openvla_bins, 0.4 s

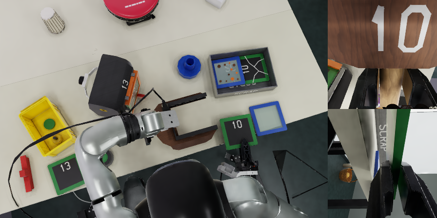R 259 108 927, -4 -97 25, 1 -25 -97, 7. L -46 68 893, -2 23 97, 28 94 -21, 22. Camera 955, 0 -24 -97

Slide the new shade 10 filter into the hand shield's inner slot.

118 119 117 129 142 82 0 144 131 125 140 176 132 0
